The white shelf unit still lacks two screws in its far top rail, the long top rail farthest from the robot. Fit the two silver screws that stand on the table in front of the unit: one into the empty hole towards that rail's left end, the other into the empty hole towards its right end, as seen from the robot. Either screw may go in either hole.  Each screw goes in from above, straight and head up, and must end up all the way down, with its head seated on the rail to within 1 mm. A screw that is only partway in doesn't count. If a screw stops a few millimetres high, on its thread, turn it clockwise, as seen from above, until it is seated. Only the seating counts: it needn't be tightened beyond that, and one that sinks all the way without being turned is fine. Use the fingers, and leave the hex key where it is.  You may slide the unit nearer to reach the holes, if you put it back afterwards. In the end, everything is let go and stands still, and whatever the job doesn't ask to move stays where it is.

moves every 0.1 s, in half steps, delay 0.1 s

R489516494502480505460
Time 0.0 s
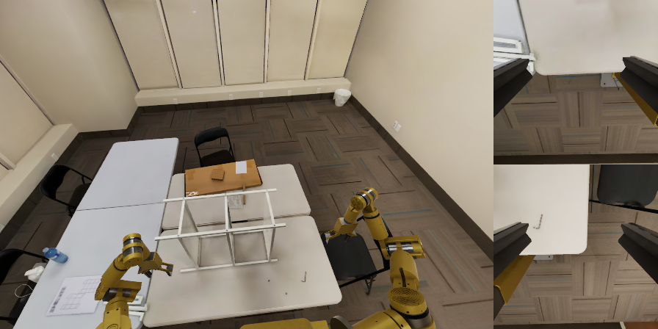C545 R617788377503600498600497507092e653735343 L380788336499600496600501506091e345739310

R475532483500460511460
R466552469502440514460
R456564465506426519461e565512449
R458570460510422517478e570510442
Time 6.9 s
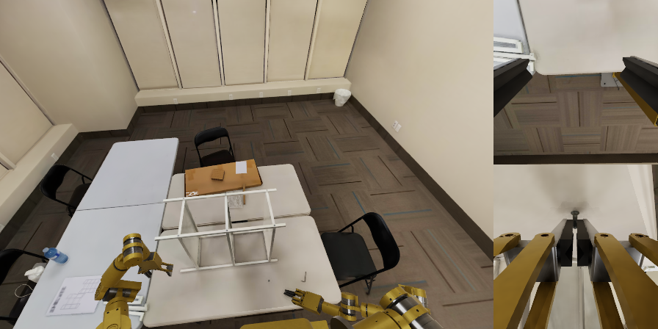C545 R549866334434564540448500415004e667765285 L380788336499600496600501505091e346739310

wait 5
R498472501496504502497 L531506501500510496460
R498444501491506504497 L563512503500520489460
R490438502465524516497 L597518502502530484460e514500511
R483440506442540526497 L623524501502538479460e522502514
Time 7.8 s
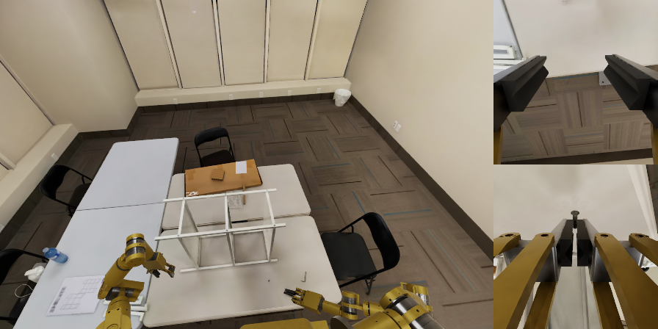C545 R549859333434565538443491419004e669762287 L389789336505600496600495495054e349741311

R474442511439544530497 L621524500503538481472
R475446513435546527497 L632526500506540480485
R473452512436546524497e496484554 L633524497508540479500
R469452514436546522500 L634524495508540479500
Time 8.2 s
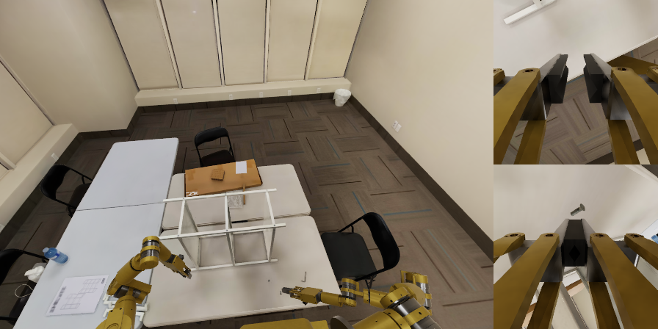C545 R543847333432568528428444459000e671758298 L416794338519598497592481466017e356744314

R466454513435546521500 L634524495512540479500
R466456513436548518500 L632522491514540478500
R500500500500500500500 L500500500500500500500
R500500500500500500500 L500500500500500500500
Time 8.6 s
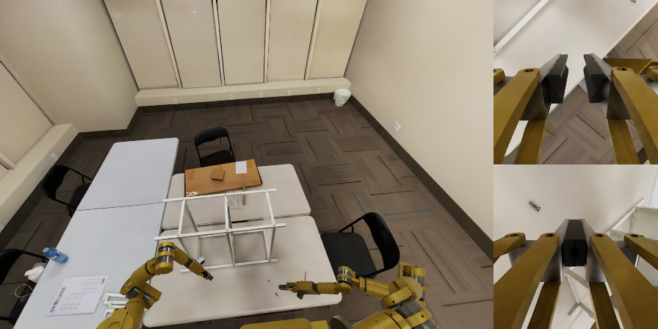C545 R538839335430569521431428506000e669757305 L439798337531595498578474443017e365750315

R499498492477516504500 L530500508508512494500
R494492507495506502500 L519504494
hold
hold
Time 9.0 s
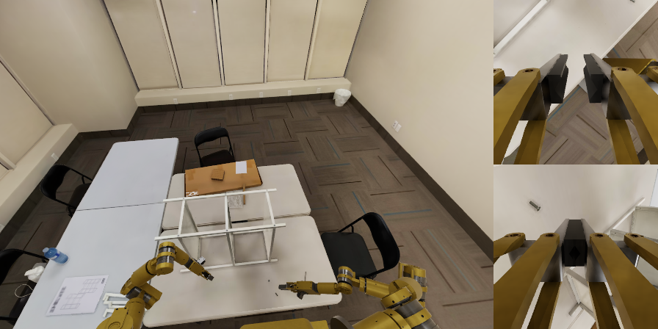C545 R539840334431570520431429513000e668758304 L441798338532595499576474440017e366750315

hold
R494506501511492491518
R489512500521484479518
R477512502531476471515
R472516502537468461500
R463514501537464459500
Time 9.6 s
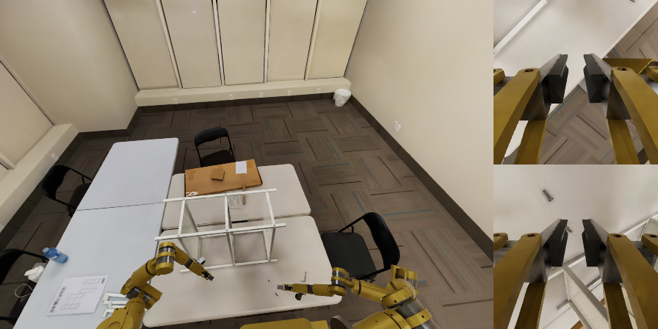C545 R539845335444579524418444490017e659764304 L441798338532595499576474440017e366750315

R460514498535464460500e386536529
R463526497528464461500e385524532
R469540499527462457500
R478550499519468463500
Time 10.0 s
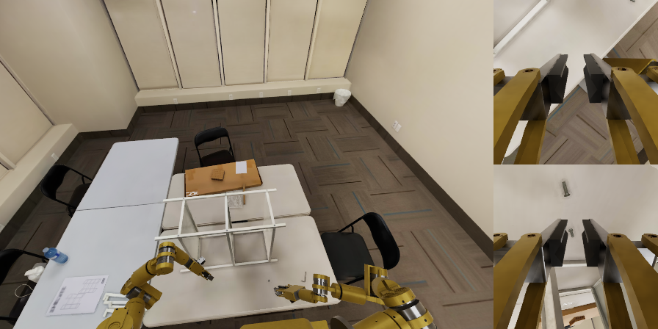C545 R535852336464588532412480456017e637772308 L441798338532595499576474440017e366750315

R480556494512474468500
R486546498506486484500
R489536494e485500500
R499518498
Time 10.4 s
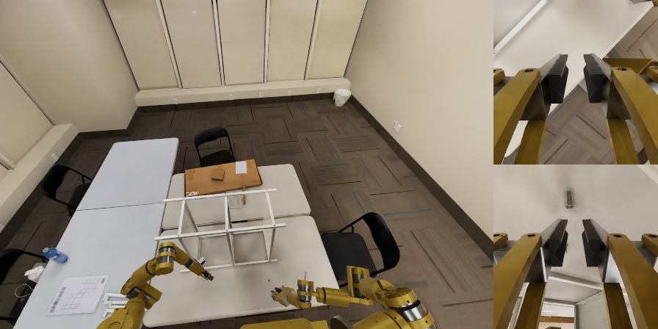C545 R532862335475591534418499443017e622774308 L441798338532595499576474440017e366750315

R503506501
hold
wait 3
R503502501
R503504503
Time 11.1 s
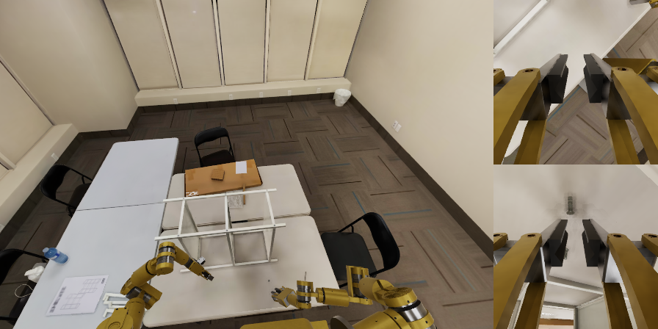C545 R532864335475591534418499442017e622774309 L441798338532595499576474440017e366750315

R503504503
R503504501
R503504501
R503504503
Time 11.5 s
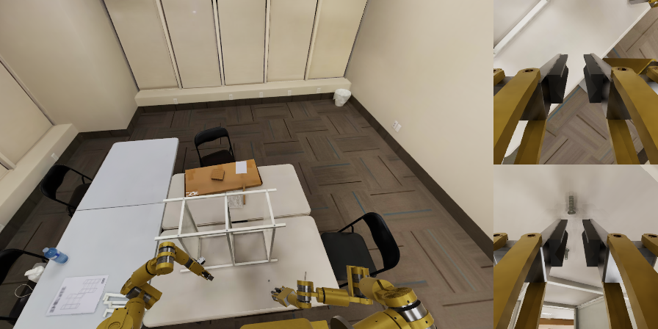C545 R532865335475591534418499442017e623774309 L441798338532595499576474440017e366750315

R503504503
R503504503
R503504501
R503504501
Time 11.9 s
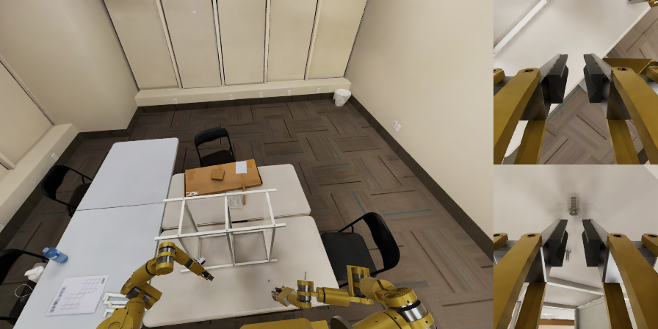C545 R533865336475591534418499442017e623773309 L441798338532595499576474440017e366750315

R502504499
R502506499
R500504500
R500504500
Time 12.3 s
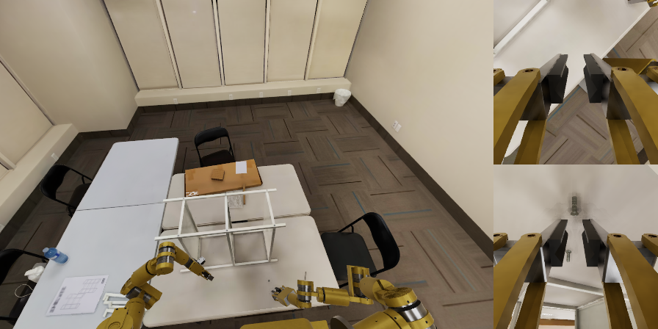C545 R533866336475590534418499442017e623773309 L441798338532595499576474440017e366750315

R500504500
R502506499
R500504500
R502504499
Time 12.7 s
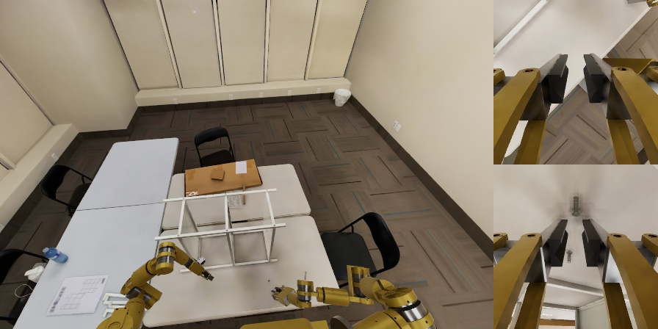C545 R533867337475590535418500442017e623773309 L441798338532595499576474440017e366750315

R500504500
R502504499
R502504499
R502504499
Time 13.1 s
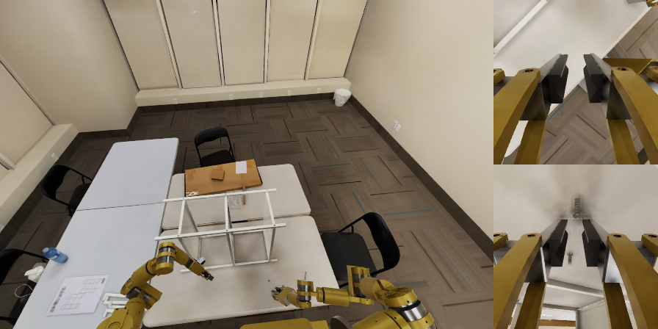C545 R533867337475590535418500442017e623774309 L441798338532595499576474440017e366750315

R500504500
hold
R502504499
R502504499
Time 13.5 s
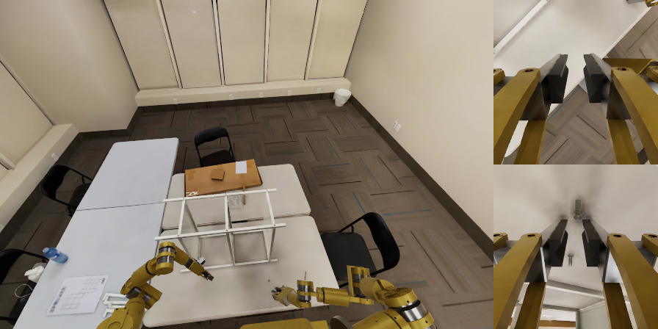C545 R533868337475590535418500442017e623774309 L441798338532595499576474440017e366750315

R502504499
R500504500
R500504500
R500500500
hold
R502500499
R502498499
R502496499
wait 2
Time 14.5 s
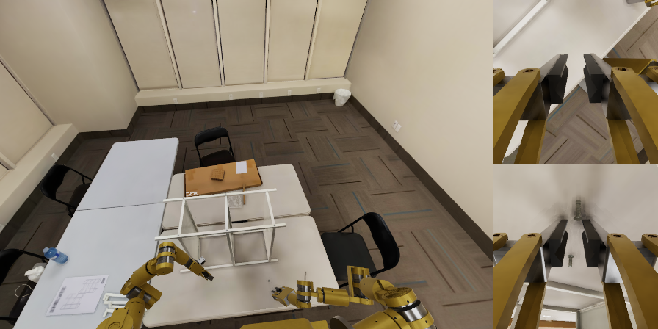C545 R533868337475590535418500442017e623774308 L441798338532595499576474440017e366750315

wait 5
R498498496
R498498495
R499500492
R501502493
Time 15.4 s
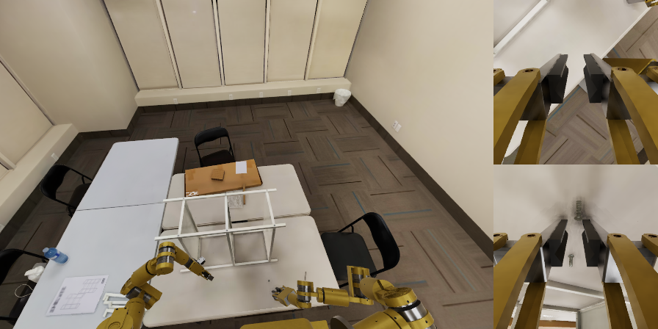C545 R533868337475590535418500442017e623774308 L441798338532595499576474440017e366750315

R503500497
hold
hold
hold
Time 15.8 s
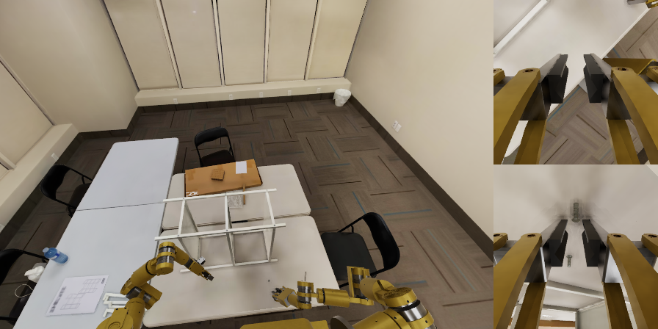C545 R533868336475590535418500442017e624774308 L441798338532595499576474440017e366750315

hold
R500502500
hold
R500502500
hold
R500502500500500500495
R500502500500500500495
R500502500500500500493
R500500500500500500495
R500500500500500500495
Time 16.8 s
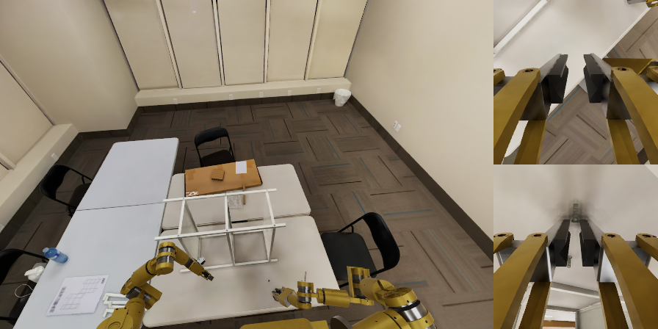C545 R533868336475590535418500442010e624774308 L441798338532595499576474440017e366750315

R500500500500500500495
R500500500500500500495
R500500500500500500495
R500500500500500500506
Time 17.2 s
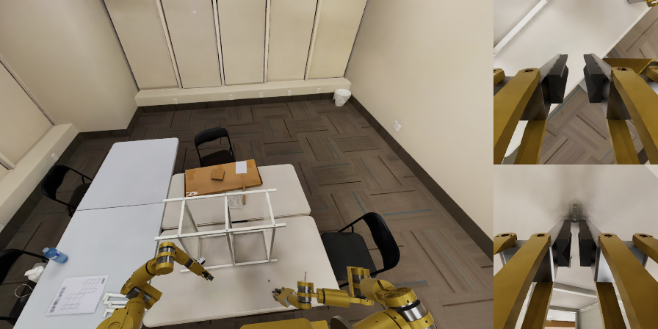C545 R533868336475590535418500442008e624774308 L441798338532595499576474440017e366750315

hold
hold
hold
R500482500
R503464501
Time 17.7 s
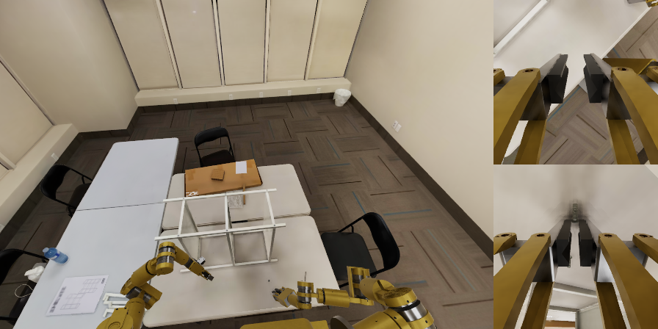C545 R533868335475591535418500442008e624774308 L441798338532595499576474440017e366750315

R515462509486526508500
R529468516472552517500
R549484526468566517500
R561498528468572512500
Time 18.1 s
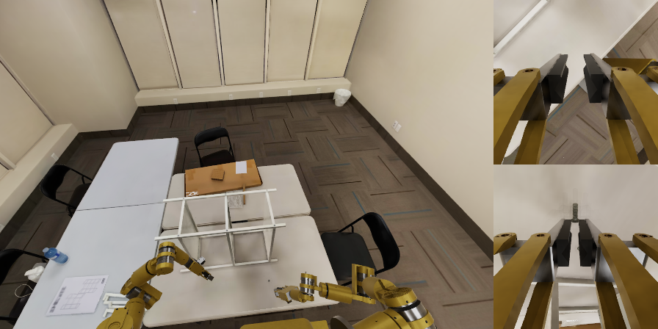C545 R537861337475593528407486466008e627773309 L441798338532595499576474440017e366750315

R566504525469576505500
R564502521470578502500e508498507
R558500518477580497500e487500506
R559500519482578489500
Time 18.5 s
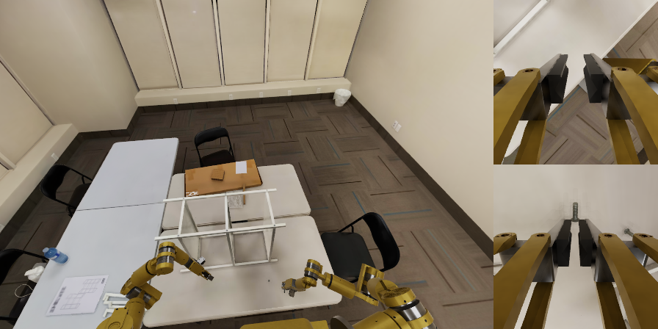C545 R551862340485597518406480528008e629773308 L441798338532595499576474440017e366750315

R541498508485578487500
R534498507490580483500
R519498503497572479500
R506496499501564478500
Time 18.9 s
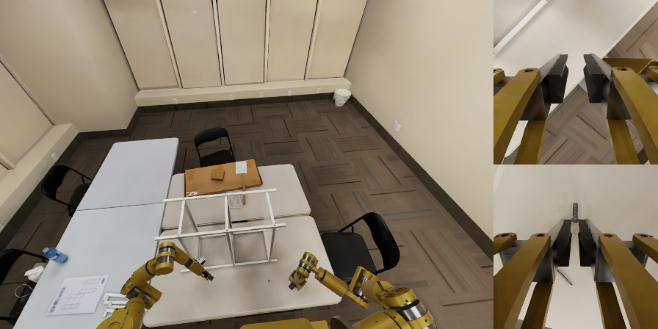C545 R563862343507599512438495578008e618775307 L441798338532595499576474440017e366750315

R495496494501552478500
R489496496504544479500
R483500497506538480500
R483504497506532480500e411466512
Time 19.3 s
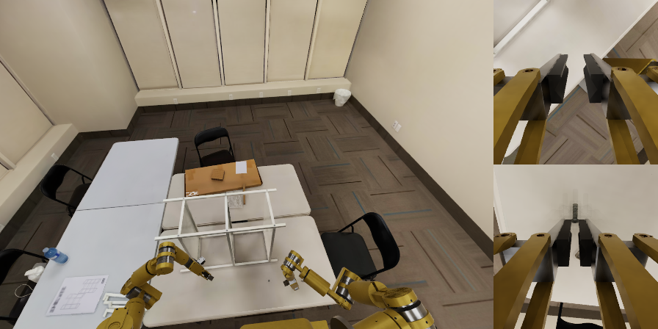C545 R565862343528596508472500596008e598772306 L441798338532595499576474440017e366750315

R483506497505524482500e424462517
R486508502504520485500
R487516501501510493500
R491520500
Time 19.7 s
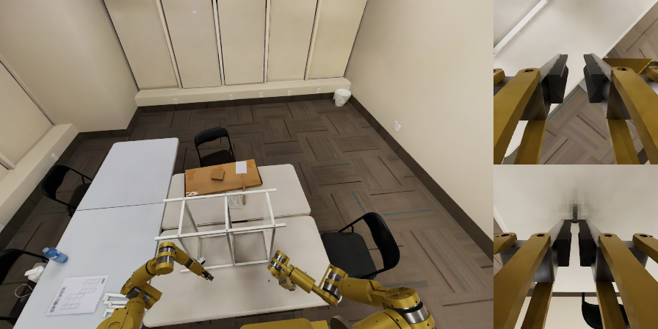C545 R563865343541591505490499600008e583766308 L441798338532595499576474440017e366750315

R497512499
hold
hold
hold
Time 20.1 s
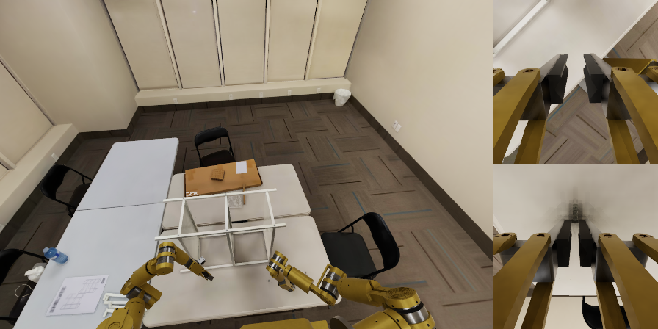C545 R562867342541591505490499600008e581765308 L441798338532595499576474440017e366750315

hold
R500502500
R500504500
R500504500
R500504500
R500504500
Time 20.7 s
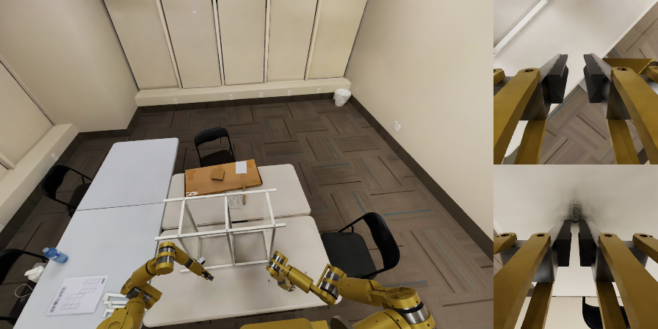C545 R562868343541591505490499600008e581765308 L441798338532595499576474440017e366750315

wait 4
R500498500
R500496500
hold
R500498500
hold
